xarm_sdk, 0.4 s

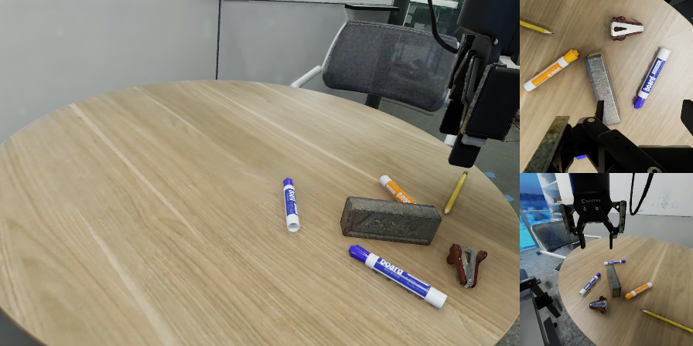R 523 15 173, -1 -5 -100, -65 76 -3, 75. Camera 353 387 323, 69 -50 -52, -53 -84 11
arm.set_servo_cartesian([523.0, 15.2, 173.5, -178.2, -2.0, -139.9])
arm.set_gripper_position(718)

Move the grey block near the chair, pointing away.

arm.set_servo_cartesian([573.9, -5.3, 89.6, -180.1, 0.0, -124.7])
arm.set_gripper_position(669)
